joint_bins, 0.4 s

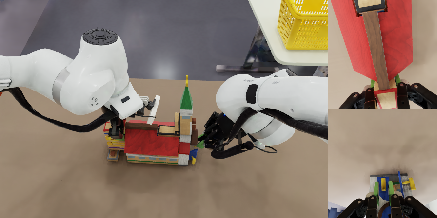R joints 7 4 16 -137 53 145 73, 464 -130 53, 3 53 -85, -100 5 0, 20. L joints -73 3 40 -124 -2 128 61, 458 116 104, 1 0 -100, -100 2 -1, 32. Camera 12 -32 778, 62 3 -78, 4 -100 0

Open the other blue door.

129 134 129 130 131 133 126 60 128 128 128 128 128 128 128 0
